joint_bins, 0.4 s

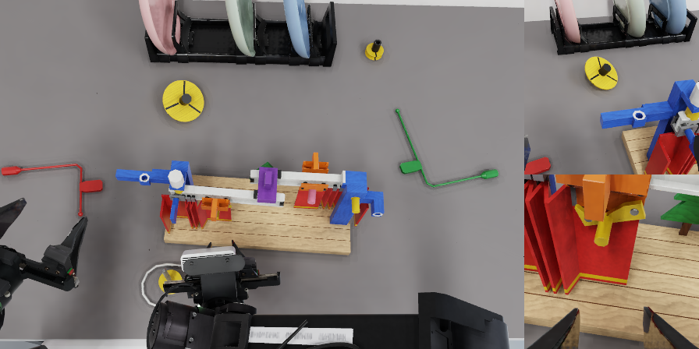R joints 80 104 66 -30 54 63, 206 39 107, 84 5 -54, 9 -100 4, 33. L joints 13 23 47 -48 33 8, 198 251 274, 86 -32 -39, -31 -95 10, 85. Camera -5 9 853, 42 -4 -91, 0 -100 4

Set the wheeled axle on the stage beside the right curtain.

127 98 79 187 86 67 144 128 128 128 128 128 128 255
